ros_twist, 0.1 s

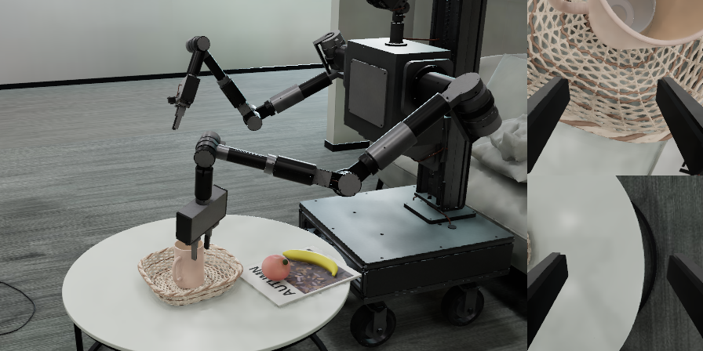R 626 -322 319, 41 27 -87, -5 -95 -32, 50. L 693 242 134, 0 -27 -96, -79 -59 16, 45. Camera 1035 1678 878, -32 -88 -34, -94 34 0

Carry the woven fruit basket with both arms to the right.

right_twist: {linear: {x: 0.000, y: 0.000, z: 0.000}, angular: {x: 0.00, y: 0.00, z: 0.00}}
right_gripper: {position: 0.050}
left_twist: {linear: {x: 0.012, y: 0.068, z: -0.042}, angular: {x: -0.19, y: 0.34, z: 1.15}}
left_gripper: {position: 0.045}
